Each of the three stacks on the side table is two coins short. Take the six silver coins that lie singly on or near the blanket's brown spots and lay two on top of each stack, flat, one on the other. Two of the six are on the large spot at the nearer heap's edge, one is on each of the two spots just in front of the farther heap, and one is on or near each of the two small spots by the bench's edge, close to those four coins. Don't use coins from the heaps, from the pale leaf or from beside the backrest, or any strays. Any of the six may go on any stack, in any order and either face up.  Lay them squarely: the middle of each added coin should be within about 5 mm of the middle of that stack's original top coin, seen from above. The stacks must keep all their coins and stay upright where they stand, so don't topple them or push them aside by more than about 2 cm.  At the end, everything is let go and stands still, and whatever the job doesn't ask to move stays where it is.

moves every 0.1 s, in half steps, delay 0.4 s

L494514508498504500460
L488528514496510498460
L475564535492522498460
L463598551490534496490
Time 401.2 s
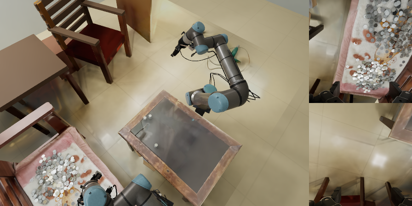C560 R536735508457588521457501410088 L414737270457588519455498411087

L448636569484548494460
L436666584482560492470
L428686594476572491484
L424698598474582489485
L422704600472590489490
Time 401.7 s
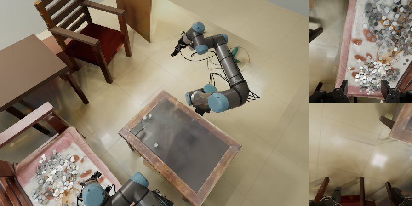C560 R536735508457588521457501410088 L412743274459589520448496415055

L420706602470596487500
L418706602468600487500
L416706602468602487500
L414704602470602487500
L412704602470600487500
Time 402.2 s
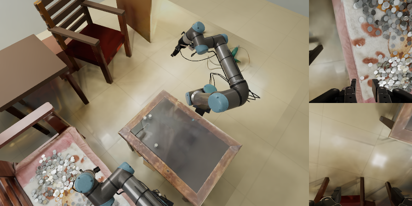C560 R536735508457588521457501410088 L401770288472594522420490441032

L412696598472594489500
L412688594472590489500
L422664584476580491500
L428642572478570493500
L443610553484554492500
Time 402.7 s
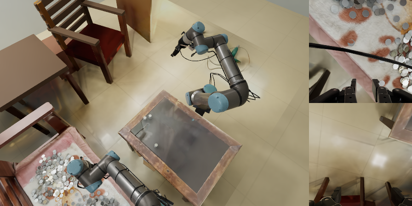C560 R536735508457588521457501410088 L388801303489598515401490491032

L455582539486542494500
L471552525492526496500
L482530514494516498500
L490516508498508500500
L494508506
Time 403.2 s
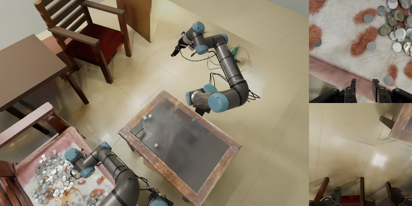C560 R536735508457588521457501410088 L377824315498600506405497531032

L496504504
L498502502
hold
hold
hold
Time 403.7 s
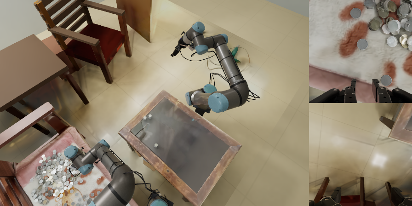C560 R536735508457588521457501410088 L374829317500600503408499540032

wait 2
L488502506
L474506511
L454512521
L437518528502500502500
L437524528
L443530525
L458528519
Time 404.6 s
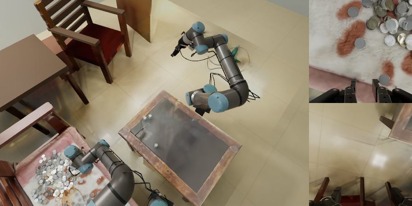C560 R536735508457588521457501410088 L373830318499600503408498540032

L472528513
L484522506
L492516502
L496510502
L498506500
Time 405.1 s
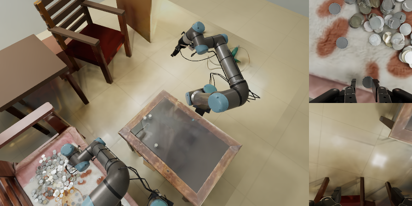C560 R536735508457588521457501410088 L364834322499600504408497540032

L498502500
hold
hold
hold
hold
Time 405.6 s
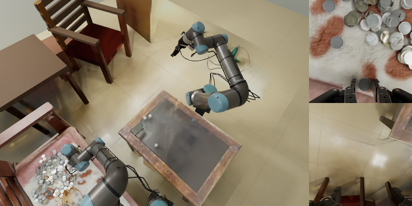C560 R536735508457588521457501410088 L363836322499600504409497540032

hold
hold
L500502500
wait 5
L500502500500500500468
L500502500500500500468
L500502500500500500468
hold
L502504498500500500477
L502504498500500500477
L502504498500500500477
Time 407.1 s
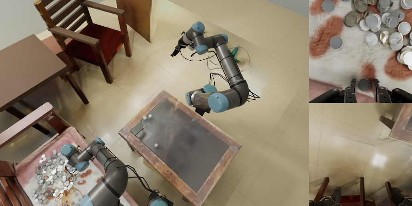C560 R536735508457588521457501410088 L363836322498600504408497540023

L502504498
L502504498
L504504498
L504504498
L504504498
L504504498
L504504498
L504504498
L504488498498498500490
L504474498498496500490
L504434498498488498490
L502394500500480500490
L514348514500470500490
L533320523500462500490
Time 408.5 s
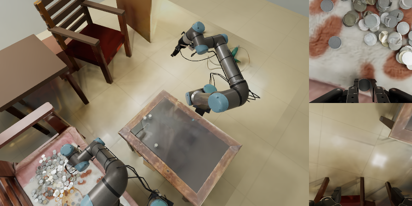C560 R536735508457588521457501410088 L363836322498600504408497540023

L573322548500454500490
L608336569500448500490
L642368591500440500490
L667396604500436500490
L685426612500430500490
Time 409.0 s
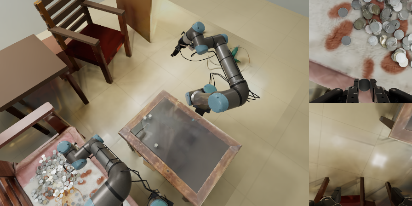C560 R536735508457588521457501410088 L365820323499600503404498529023

L693446615498426500490
L699462617498422498490
L701472619498420498490
L703480619500418498490
L703484619500418498490
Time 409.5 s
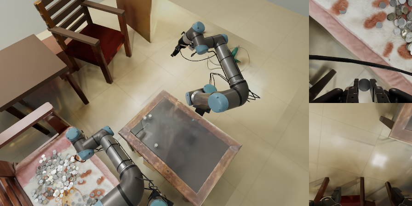C560 R536735508457588521457501410088 L386801337498600502400498498023

L703490621500418500490
L703494621500418500490
L703496621500422500490
L703500621500424498490
L703502621500428498490
